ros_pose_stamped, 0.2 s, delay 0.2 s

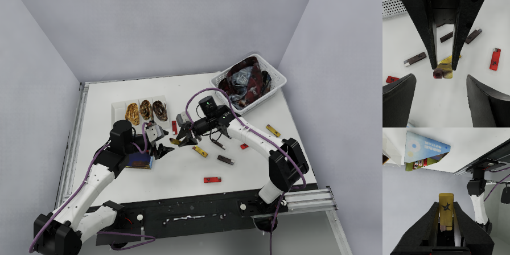R 249 25 198, -21 91 -35, -96 -26 -9, 23. L 240 61 230, 28 -92 -26, -96 -27 -7, 66. Camera -128 -1 987, 48 -3 -87, -9 -100 -2
right_pose: {position: {x: 0.2490, y: 0.0246, z: 0.1978}, orientation: {x: -0.665, y: 0.480, z: 0.431, w: 0.376}}
right_gripper: {position: 0.0228}
left_pose: {position: {x: 0.2404, y: 0.0614, z: 0.2300}, orientation: {x: 0.620, y: -0.496, z: 0.500, w: 0.345}}
left_gripper: {position: 0.0660}

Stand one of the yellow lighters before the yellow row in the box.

right_pose: {position: {x: 0.2491, y: 0.0244, z: 0.1964}, orientation: {x: -0.665, y: 0.482, z: 0.431, w: 0.374}}
right_gripper: {position: 0.0117}
left_pose: {position: {x: 0.2375, y: 0.0569, z: 0.2349}, orientation: {x: 0.619, y: -0.497, z: 0.499, w: 0.347}}
left_gripper: {position: 0.0659}
